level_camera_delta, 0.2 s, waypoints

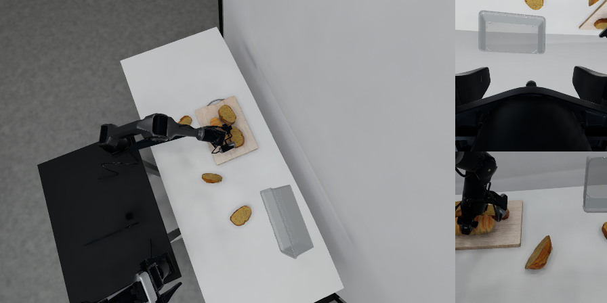R -195 839 -231, 75 51 42, -48 -1 88, 100. L -46 1144 367, -3 90 43, 91 -15 38, 60. Camera 1183, 0 98 22, 100 0 0

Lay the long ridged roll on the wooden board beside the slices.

R500500500 L500500500500500500499
